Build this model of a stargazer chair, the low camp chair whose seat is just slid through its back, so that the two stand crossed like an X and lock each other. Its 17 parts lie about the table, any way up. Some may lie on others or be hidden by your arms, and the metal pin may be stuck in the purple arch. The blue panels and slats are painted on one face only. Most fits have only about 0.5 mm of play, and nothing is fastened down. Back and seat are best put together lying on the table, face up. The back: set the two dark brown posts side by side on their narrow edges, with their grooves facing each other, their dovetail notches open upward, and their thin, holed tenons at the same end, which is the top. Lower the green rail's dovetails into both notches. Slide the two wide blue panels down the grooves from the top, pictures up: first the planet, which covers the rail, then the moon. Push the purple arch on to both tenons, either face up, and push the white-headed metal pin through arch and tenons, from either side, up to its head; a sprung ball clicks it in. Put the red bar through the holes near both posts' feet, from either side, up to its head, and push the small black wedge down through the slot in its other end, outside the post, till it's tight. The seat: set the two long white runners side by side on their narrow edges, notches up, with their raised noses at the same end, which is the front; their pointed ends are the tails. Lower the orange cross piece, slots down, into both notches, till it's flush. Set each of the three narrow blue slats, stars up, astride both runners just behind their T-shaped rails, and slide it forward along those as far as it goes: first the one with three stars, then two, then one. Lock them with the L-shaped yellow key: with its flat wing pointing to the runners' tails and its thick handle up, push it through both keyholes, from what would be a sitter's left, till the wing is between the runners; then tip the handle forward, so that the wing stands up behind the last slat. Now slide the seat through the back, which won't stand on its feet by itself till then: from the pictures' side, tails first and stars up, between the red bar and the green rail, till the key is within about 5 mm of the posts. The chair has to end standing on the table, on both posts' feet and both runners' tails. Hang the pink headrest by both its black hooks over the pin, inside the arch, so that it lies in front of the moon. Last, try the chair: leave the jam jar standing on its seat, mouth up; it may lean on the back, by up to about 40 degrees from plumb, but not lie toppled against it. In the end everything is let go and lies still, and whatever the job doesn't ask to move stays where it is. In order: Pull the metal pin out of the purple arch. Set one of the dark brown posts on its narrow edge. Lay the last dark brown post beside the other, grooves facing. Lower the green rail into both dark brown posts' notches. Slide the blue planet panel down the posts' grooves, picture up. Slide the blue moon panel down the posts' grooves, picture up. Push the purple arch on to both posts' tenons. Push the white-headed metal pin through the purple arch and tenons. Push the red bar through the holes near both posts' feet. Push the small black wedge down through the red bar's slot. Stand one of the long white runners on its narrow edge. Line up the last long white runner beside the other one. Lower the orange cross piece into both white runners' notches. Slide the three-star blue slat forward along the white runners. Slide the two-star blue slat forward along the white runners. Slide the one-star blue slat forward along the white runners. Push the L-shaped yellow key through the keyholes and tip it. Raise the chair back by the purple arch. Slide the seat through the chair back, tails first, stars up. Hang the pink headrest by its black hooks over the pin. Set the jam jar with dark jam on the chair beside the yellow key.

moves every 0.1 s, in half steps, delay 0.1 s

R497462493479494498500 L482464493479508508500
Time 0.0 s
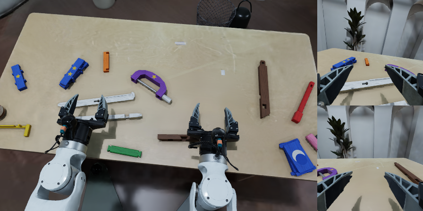C566 R541665323512510599599502488078e524642182 L446663333513509599598485488079e424640192

R496456491475492499500 L480458492478508510500
R498420488475490497500 L466412490474512515500
R497454486473492497500 L481456487476510511500
R500428488471488495500 L464428491473512517500
R494440477446484496500 L457444479450520524500
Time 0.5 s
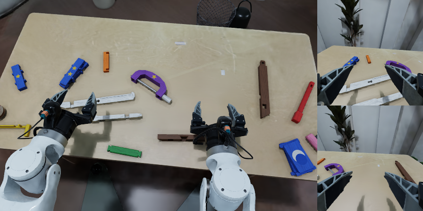C566 R539656318503542591600498497078e533641184 L440655329520540589598491482079e414639195

R505430471450482493500 L446420486452520525500
R499442492471488495500e753414570 L464442494473512517500e285428603
R497468472449484489500e782352602 L459466477456520527500e244356634
R496466458426478487500e778292645 L447462467440528536500e242280664
R507464442407474481500e756234674 L427456461423532545500e260194684
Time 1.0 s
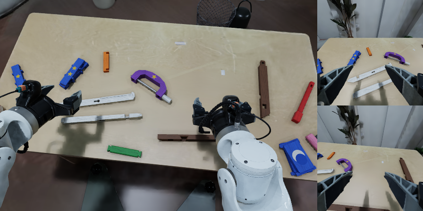C566 R534642319492557582600502508078e559632199 L435643328526561575596493472079e386627215

R524462424388472476500e729172689 L406450455410534553500e301116688
R550458407372472469500e690092690 L377444444412522553500e351106650
R586468405385484465500e649126641 L342450459427502556500e405146599
R638474409403502461500e612176585 L315454478444486549500e447192543
R665476426426518465500e579238532 L323462480451480534500e469238506
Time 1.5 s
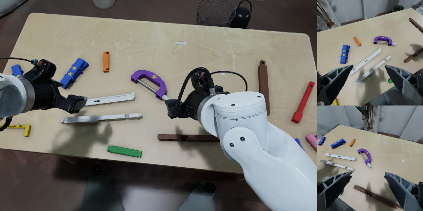C566 R517639315477583551593504535078e582604223 L442640322529585544584500446079e364593242

R653472449450526475500e550314497 L326464486460474524500e474284480
R609472473475522484500e528392485 L335468488466470516500e477322466
R545482502499510492500 L349470490471468509500e479356455
L364472493476468504500e481386451
L383474495482470501500e483414452
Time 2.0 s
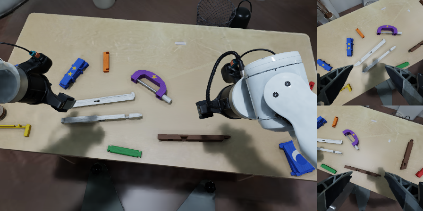C566 R537635308492594533597500524078e590578226 L432638321518592534584504446079e362573246

L408476499487474498500e486440456
L437480500493480497500e489464465
L466484504499488496500e494484479
L491490506
L498496502
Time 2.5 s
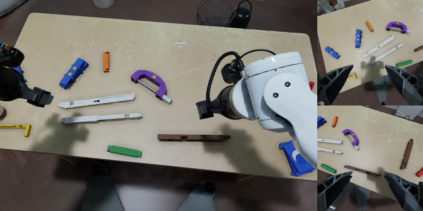C566 R537635308492594533597500524078e590578226 L421635320515594531590500456079e360565241

hold
hold
hold
R475540527505480503460 L535524524502504500463
R449578554509460504460 L572548549506508497463
R439604554505452505469 L585566551504512499477
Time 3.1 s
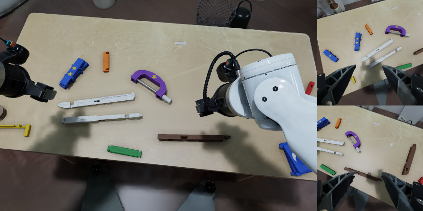C566 R532641314485592537593500537045e588579230 L428639326518592534589500454048e365562248

R437606557507452505488 L585568549502510500494
R436612559507452505500e456520567 L587564551504510499500
R434614559507452505500e445510577 L587564553506510497500
R448606559506454501500 L587566551504510497500
R450600560507456503500 L587566551504510499500
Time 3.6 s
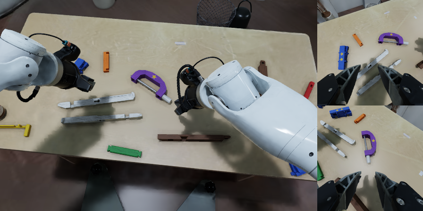C566 R514667330465587534568499574033e578584244 L450654341523590537585500447042e383560270

R474560533504478499500 L592564554506510497500
R501524508 L591564552506510497500e581556554
R504502501 L589564552506510497500e582564546
L593564552505508495500
L554540528
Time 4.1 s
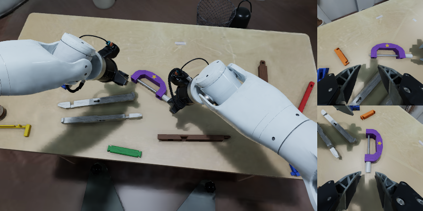C566 R511674335462587532560497580033e570586252 L473669356529587540580501440042e401569283

L519516505
hold
hold
L504500499
L504500499
hold
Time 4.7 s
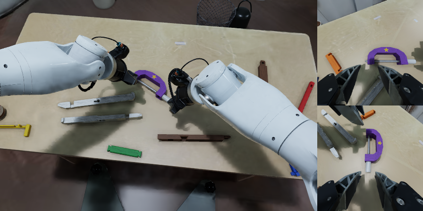C566 R511674335462587532560498580033e570587252 L475671356530587540580501440042e408573285

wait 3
R493516507498498502500 L507516507
R486530513 L515530514
R488536510496500503500 L514534512
R493524505 L508522509
R495518505 L505518507
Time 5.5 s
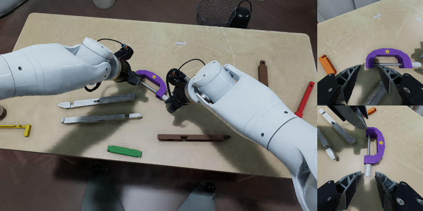C566 R509680337460587530560500580033e566589254 L478676359530587540580500440042e412576286

R491516506 L505518507
R493518503 L505518505
R496512501 L501510504
R496510501 L501510504
R494512503 L501512506
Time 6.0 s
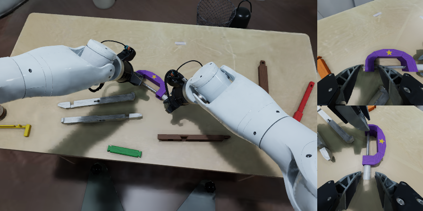C566 R507683338460586530560500580033e564591256 L479679360530586540580500440042e415579286

R493514503 L503516504
R494514501 L503514504
R496508501500498500466 L500508502498502502460
R498504500500500500466 L498504500498502502460
R498502500500500500482 L496502501500500500473
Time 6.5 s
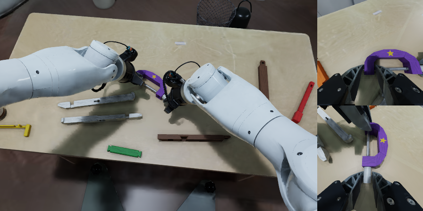C566 R506685339459586530560501580016e562592256 L480682361530587540579500439024e417581286

R500502500500500500484 L496502501500500500477
R500502500500500500484 L496502501500500500477
R500502498500500500484 L498502500500500500477
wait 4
R504500497
R507500495
R511502492
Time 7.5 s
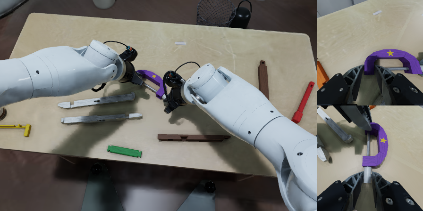C566 R507685338459586530560501580016e562593256 L480682361530587540579500439024e417581286

R513506492500500498490
R513510492
R515510491497500496490
R518510488495502495490
R522510486495502495490
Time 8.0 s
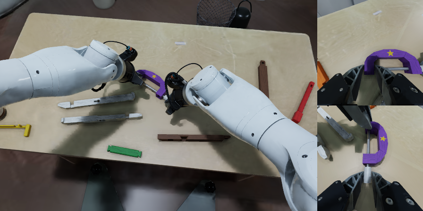C566 R508685337460586530560500580016e564592255 L480682361530587540579500439024e417581286

R522510488
R524510487
R524510487497498496490
R524510487497496494490
R526506487497502493490
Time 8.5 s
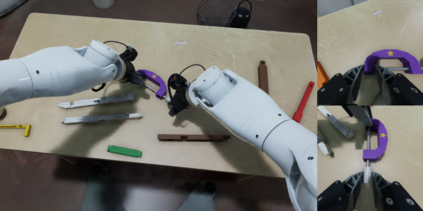C566 R510685336460587529559501581016e565592254 L480682361530587540579500439024e417581286

R526506487497508494490
R524508487497506496490
R521506490
R517506493
R513504495
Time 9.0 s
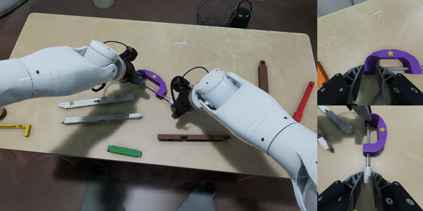C566 R513685333462588529561501579016e568591252 L480682361530587540579500439024e417581286

R512504498
R510504498
R510504498
R510504498
R510504498
R510504498
R524504487
R540502476500500500490
R551502468 L496500501
R553502468 L494500501
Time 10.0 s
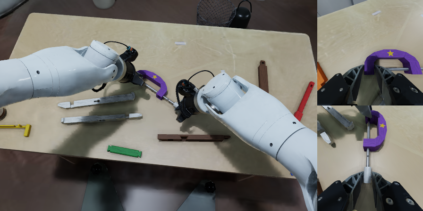C566 R519686329461588529561501580017e572590249 L481682361531587539579499439024e417581286

R555502465 L493500503
R558500463 L491500504
R553500468 L491500504
R544500473 L491500504
R534498477 L493500503
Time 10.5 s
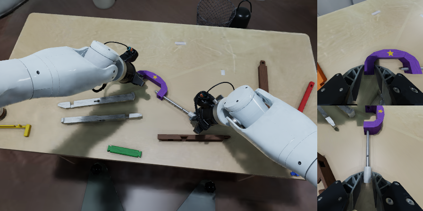C566 R530686321461588529561501579016e580588241 L481682361531587539579499439024e417581286

R522498488 L493500505
R513496493 L493500503
R513496492
R515496491e511504482
R511496492e509506484
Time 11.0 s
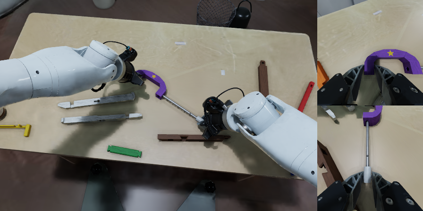C566 R536686317463588528561500579016e583587237 L480682361530587540579500439024e417581286

R507496493
R505496495
R507496495
R503496495
hold
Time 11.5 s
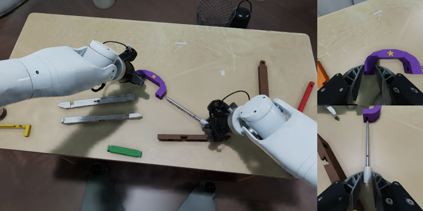C566 R539686315463588528561501579016e585587234 L480682361530587540579500439024e417581286

R496496501
R496496503
R496496503
R496496503
R498498502
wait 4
R511474506 L502500500500500500516
R522448510 L502500500500500500516
R566444516502506500490 L502498500500500500513
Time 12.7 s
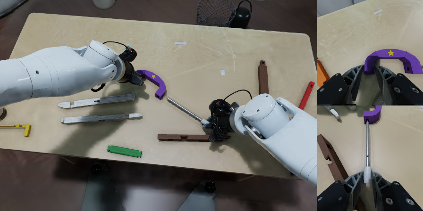C566 R541681316462588528561501579016e586585232 L479682361529587540579501439037e417581286

R599452518502510498490 L506496501
R620468498499512496490 L507496503
R615478474500512498490 L505496503
R610498445500512498490e528496432 L494470489
R600508426500510498490e524500424 L485446476
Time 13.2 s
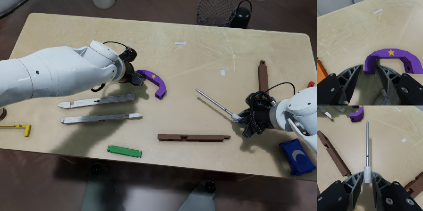C566 R568673312466589532567500574016e591580222 L479681360529587539579501439038e415579286

R581518412498508500490 L479430475
R572522407498508500490 L479432473
R562530399496508499490 L489458486
R557534394496506499490 L498484498
R537540424 Le494508499
